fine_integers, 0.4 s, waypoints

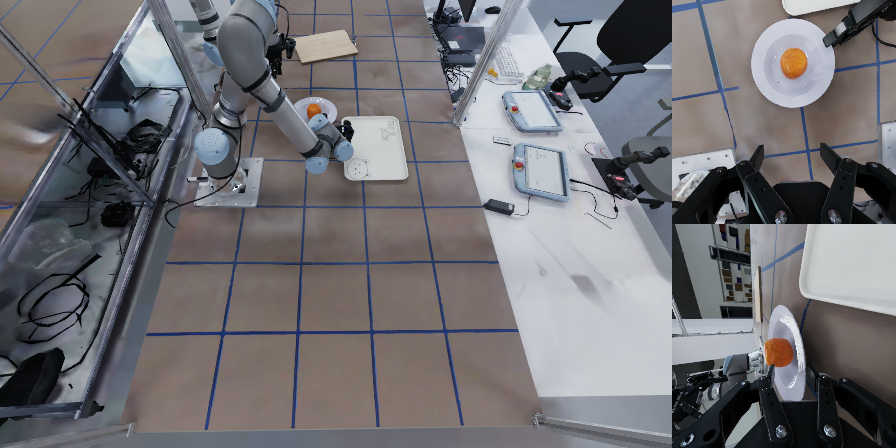R 370 -74 52, -33 87 -37, 13 -35 -93, 50. L 186 53 176, 0 0 -100, -14 -99 0, 81. Camera 420 -1115 1005, 2 48 -88, 100 -1 2
37033,-7374,5171,-19278,-3495,2356,5044,18580,5294,17588,31298,-2194,-12,8097

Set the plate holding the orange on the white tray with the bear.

36912,-7078,5069,-19277,-3475,2370,4989,18597,5291,17576,31300,-2186,-19,8130
